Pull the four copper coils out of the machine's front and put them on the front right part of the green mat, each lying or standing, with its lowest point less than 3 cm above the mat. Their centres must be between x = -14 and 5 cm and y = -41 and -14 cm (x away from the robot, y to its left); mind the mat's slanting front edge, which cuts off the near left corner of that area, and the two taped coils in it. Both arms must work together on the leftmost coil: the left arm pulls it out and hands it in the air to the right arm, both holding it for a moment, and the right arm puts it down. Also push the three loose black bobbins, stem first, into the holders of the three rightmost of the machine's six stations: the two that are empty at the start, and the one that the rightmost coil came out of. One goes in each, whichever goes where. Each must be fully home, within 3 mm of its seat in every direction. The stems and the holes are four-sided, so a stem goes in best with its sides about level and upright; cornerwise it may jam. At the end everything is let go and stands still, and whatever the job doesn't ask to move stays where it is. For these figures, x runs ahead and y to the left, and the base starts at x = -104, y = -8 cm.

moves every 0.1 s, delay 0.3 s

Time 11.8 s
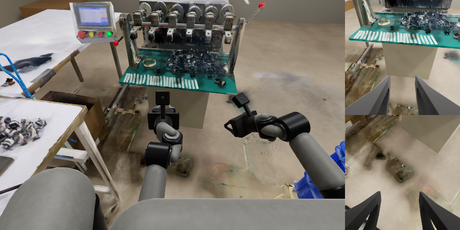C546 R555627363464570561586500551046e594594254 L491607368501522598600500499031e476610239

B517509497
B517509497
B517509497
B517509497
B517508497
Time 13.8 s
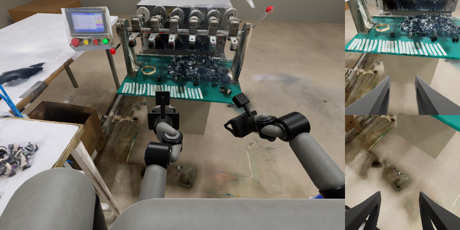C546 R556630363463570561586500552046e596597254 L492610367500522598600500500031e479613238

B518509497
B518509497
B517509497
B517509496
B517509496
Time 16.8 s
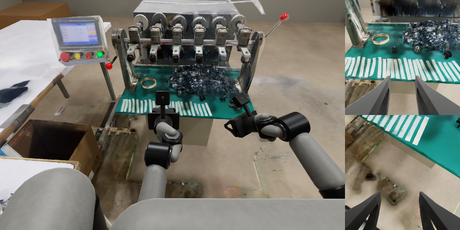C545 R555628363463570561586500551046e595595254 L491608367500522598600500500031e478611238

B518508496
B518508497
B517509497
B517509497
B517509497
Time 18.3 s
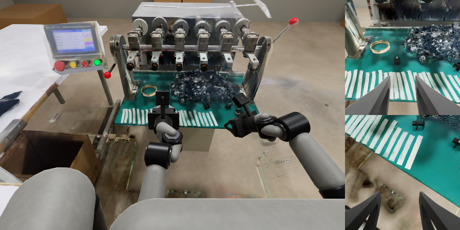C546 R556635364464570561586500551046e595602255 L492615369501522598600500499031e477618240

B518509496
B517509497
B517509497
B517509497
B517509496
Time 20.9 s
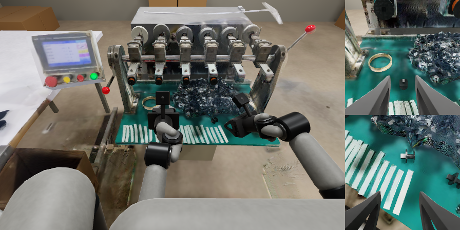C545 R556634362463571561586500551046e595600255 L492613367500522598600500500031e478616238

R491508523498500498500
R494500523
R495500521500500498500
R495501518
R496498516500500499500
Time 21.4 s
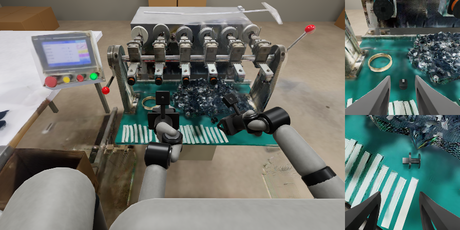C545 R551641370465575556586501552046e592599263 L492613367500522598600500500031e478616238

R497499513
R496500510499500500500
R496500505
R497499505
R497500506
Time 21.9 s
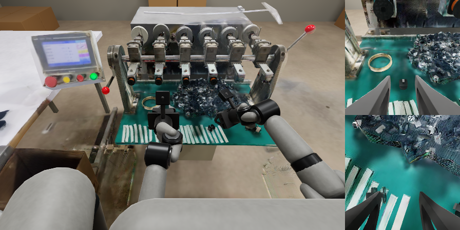C545 R550642377467576556586499551046e589598271 L492613367500522598600500500031e478616238

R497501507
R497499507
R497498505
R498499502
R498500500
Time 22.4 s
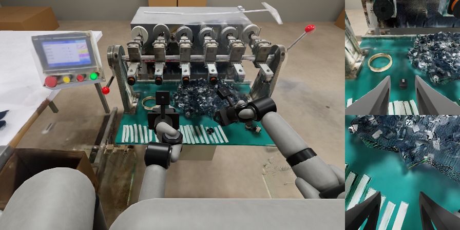C545 R550642380468577555586500550046e587597274 L492613367500522598600500500031e478616238

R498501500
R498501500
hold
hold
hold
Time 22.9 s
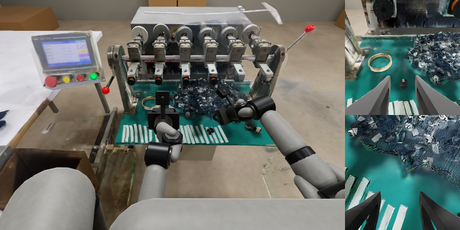C545 R549642381467577556586500551046e587596275 L492613367500522598600500500031e478616238

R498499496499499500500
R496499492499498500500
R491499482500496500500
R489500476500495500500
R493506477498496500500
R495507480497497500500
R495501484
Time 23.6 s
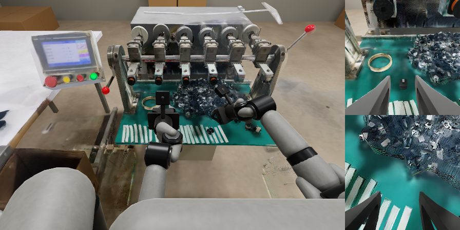C545 R546639379465575556584498554046e588596273 L492613367500522598600500500031e478616238

R492500485499497500500
R494502486
R498503488499499500500
R498501490
R498501491500499500500
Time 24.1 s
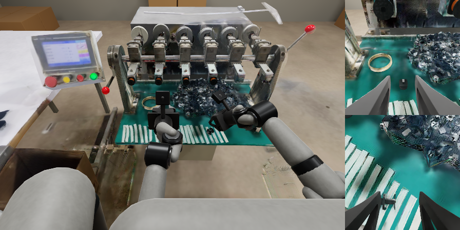C545 R543640371462576553581499559046e590598268 L492613367500522598600500500031e478616238

R498500491
R498501491499499500500
R498501493
R500501496
R499501497
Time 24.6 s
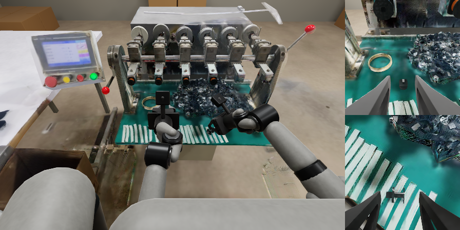C545 R541640368461576552579499561046e591598266 L492613367500522598600500500031e478616238

R499500497
R500500497
R500501497
R500501498
hold
hold
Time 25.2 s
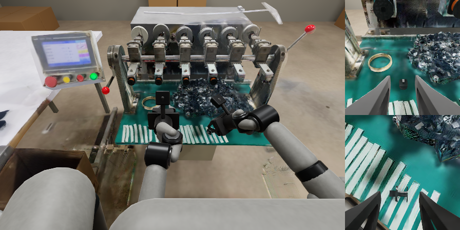C545 R541640367460576551579500561046e592598266 L492613367500522598600500500031e478616238

hold
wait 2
R499506501
R497512502
R497517503500501499500
R498516504
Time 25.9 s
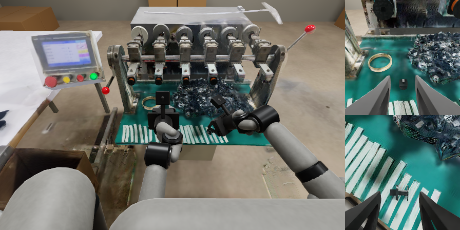C545 R541641366461576551579500561046e592598266 L492613367500522598600500500031e478616238

R498513504501501500500
R499512504
R500509503
R500508503
R501508503
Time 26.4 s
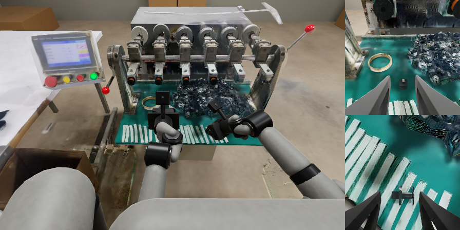C545 R539647367461577551580500561046e590599266 L492613367500522598600500500031e478616238

R501509502
R500508502
R500505502501501500495
R500503501501501500495
R500501502501501500492
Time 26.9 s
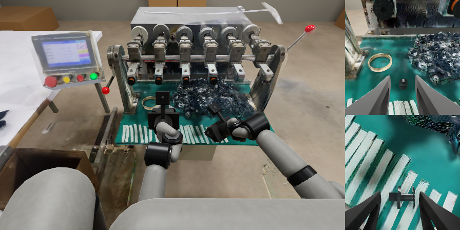C545 R539651367461577551580500560046e589600266 L492613367500522598600500500031e478616238

R501499503501500499492
R501499503501500499492
R502499503501500499492
R500500502501500500492
R500500502500500500492
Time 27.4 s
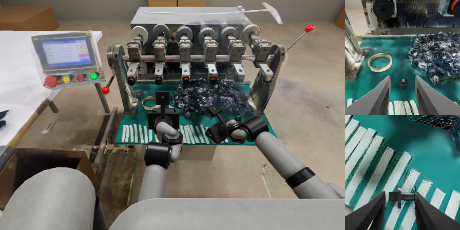C545 R539653367461577551580501560033e588601265 L492613367500522598600500500031e478616238

R501501501500500500495
R501501500500500500495
R501501499500500500506
hold
hold
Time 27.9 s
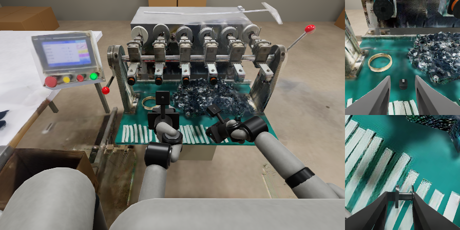C545 R539653367462577552580500560029e588601265 L492613367500522598600500500031e478616238

hold
R500494500
R500489500500502500500
R503488498500507500500
R507491497500511500500
R506499492499515502500
R506502490499518502500
R507501490499520502500
R506500490499520502500
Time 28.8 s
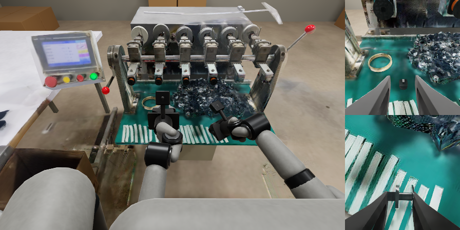C545 R543649368469576557587497550029e585603263 L492613367500522598600500500031e478616238

R508499491500520502500
R508500491500519502500
R504500494499512501500e465511490
R504501495499509501500e466508492
R503501496500510502500
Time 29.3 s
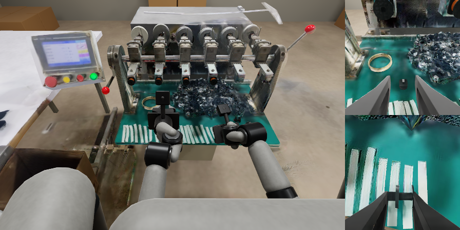C545 R548649364489576564598499517029e570612255 L492613367500522598600500500031e478616238

R502502496500508502500
R501504497500504501500
R503505499
R504506499e485501497
R503508498499502499500e482502496
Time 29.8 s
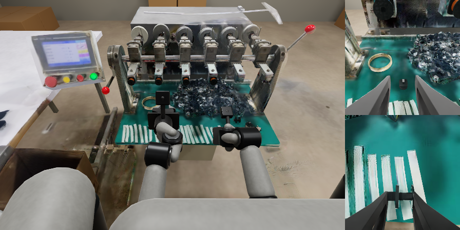C545 R549650362498576565600501502029e557615252 L492613367500522598600500500031e478616238

R497506498
R497502499
hold
hold
R499500500500500501514
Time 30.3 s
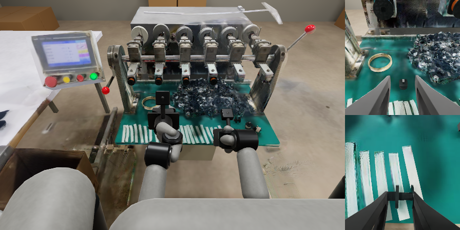C545 R551653361501577564600499500029e553616251 L492613367500522598600500500031e478616238

R499500500500500501512
R499500500500500501508
hold
hold
hold
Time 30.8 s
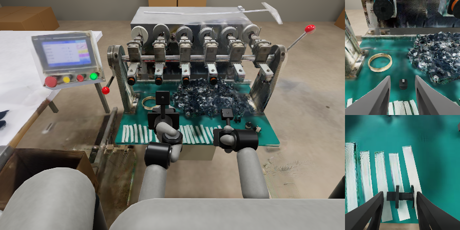C545 R551652361501577564600499500039e553616251 L492613367500522598600500500031e478616238

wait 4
R500496500501499500521
R499492500501497500521
R499493500502492500511
R499496501503487500500
R500499500503483500500
R502496502504481500500
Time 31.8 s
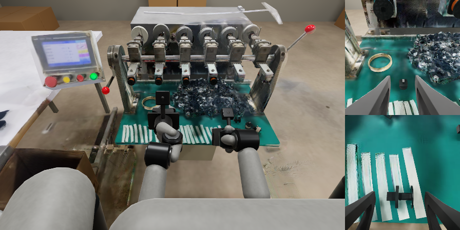C545 R551652361499576565600500502059e555616250 L492613367500522598600500500031e478616238

R503495503505480500500
R502496502505479500500
R502497501504479500500
R502498501504480500500
R503500501503480501500
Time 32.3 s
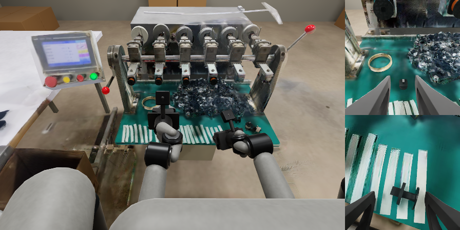C545 R550652361477572565595501532059e572613248 L492613367500522598600500500031e478616238

R503501499502480501500
R504500499503480501500
R503499500503480502500
R503501500502481502500
R503500501502481502500
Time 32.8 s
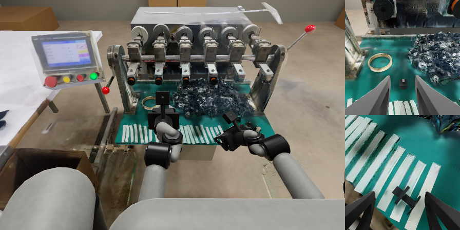C545 R549651361449566556574500567059e588606249 L492613367500522598600500500031e478616238

R503498501503480502500
R503498500502480502500
R502499500501480503500
R501499500501480503500
R501498501502480503500
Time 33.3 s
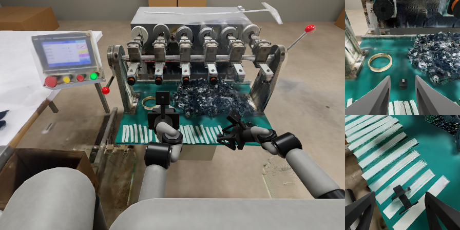C545 R550651361431561540550500587059e595601254 L492613367500522598600500500031e478616238

R499497501502480503500
R499498501501482503500
R500498502501484502500
R499498502501487502500
R498498501500490501500
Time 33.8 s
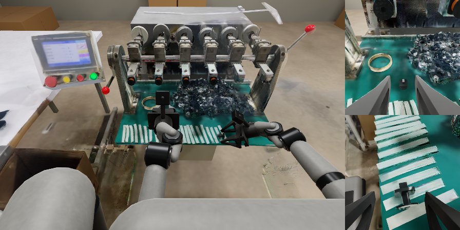C545 R551651360418555514517500598059e595596265 L492613367500522598600500500031e478616238

R499499501500495500500
hold
hold
hold
hold
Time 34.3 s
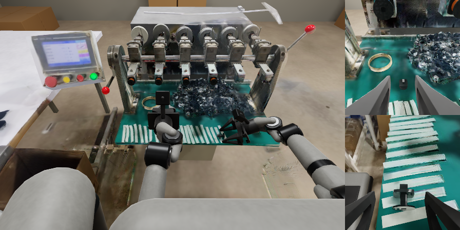C545 R551650360414552501501500600059e591594274 L492613367500522598600500500031e478616238

hold
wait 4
R500502502500499500495
R501504504500498500495
R500502504500499500492
R499498503501500500492
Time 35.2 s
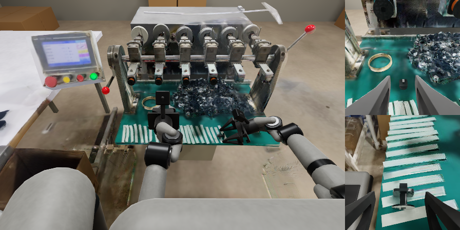C545 R551651360415553501501500600059e591594275 L492613367500522598600500500031e478616238

R500497502501501500492e504495501
R501499502500501500492e504495501
R502497504501502500492
R502496504501502501492
R500499501500501501492
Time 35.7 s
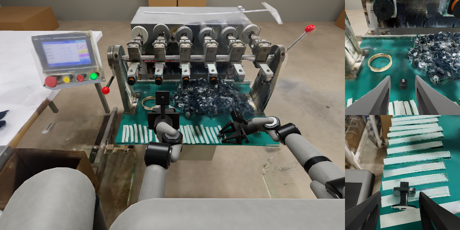C545 R550653360416553497498501600044e590593277 L492613367500522598600500500031e478616238

R499499502500501501492
R500500501500500500492
R500500500500500500492
R501500500500500500492
R499500500500500500492
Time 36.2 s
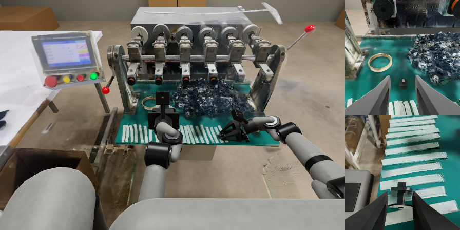C545 R551652361415553499499500600028e590592277 L492613367500522598600500500031e478616238

R499500500500500500495
R499500500500500500495
R500500500500500500506
hold
hold
